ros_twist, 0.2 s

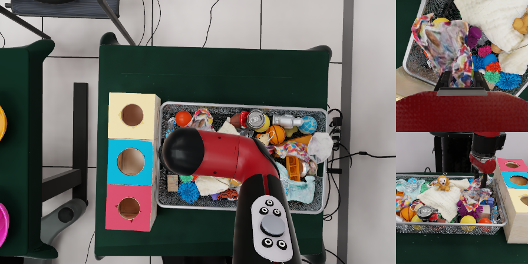R 624 45 172, -1 0 -100, -92 -40 1, 35. Camera 675 33 1031, -1 -1 -100, -3 -100 1

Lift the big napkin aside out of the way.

twist: {linear: {x: 0.258, y: -0.025, z: -0.013}, angular: {x: -0.02, y: -0.01, z: -0.80}}
gripper: {position: 0.000}
